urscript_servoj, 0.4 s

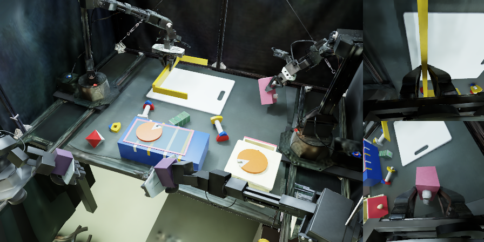R joints -80 -6 45 50 62 -86, 221 -278 99, -14 66 -74, 89 -24 -38, 44. L joints 43 7 20 -1 62 -49, 232 201 79, -3 0 -100, 2 -100 0, 14. Camera -799 -279 800, 68 27 -68, 37 -93 0
servoj([-1.4028, -0.1056, 0.7938, 0.8715, 1.0877, -1.4984]) # right
rq_move(76) # right
servoj([0.7518, 0.1220, 0.3447, -0.0259, 1.0890, -0.8535]) # left
rq_move(199) # left

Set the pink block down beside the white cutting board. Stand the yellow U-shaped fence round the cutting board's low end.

servoj([-1.1525, -0.0765, 0.6315, 0.5863, 0.9959, -0.7019]) # right
rq_move(255) # right
servoj([0.7530, 0.1097, 0.3432, -0.0320, 1.0894, -0.8502]) # left
rq_move(255) # left
